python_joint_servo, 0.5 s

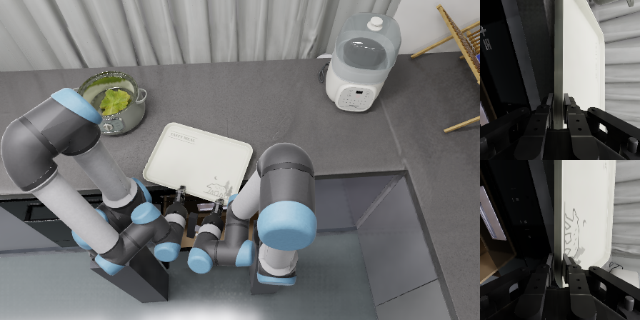R joints -99 -88 161 -152 -151 17, 111 -108 726, 85 -22 -48, 45 -19 88, 11. L joints -314 -98 156 -93 -44 124, 174 33 724, 91 -9 -40, 39 -16 91, 11. Camera -409 -144 1917, 51 -4 -86, -7 -100 0
right.servo_j([-1.720, -1.531, 2.806, -2.652, -2.631, 0.289])
right.gripper.move(0.011)
left.servo_j([-5.487, -1.713, 2.715, -1.619, -0.775, 2.157])
left.gripper.move(0.011)

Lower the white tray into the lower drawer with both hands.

right.servo_j([-1.736, -1.720, 2.796, -2.507, -2.618, 0.232])
right.gripper.move(0.000)
left.servo_j([-5.467, -1.833, 2.671, -1.477, -0.778, 2.190])
left.gripper.move(0.001)
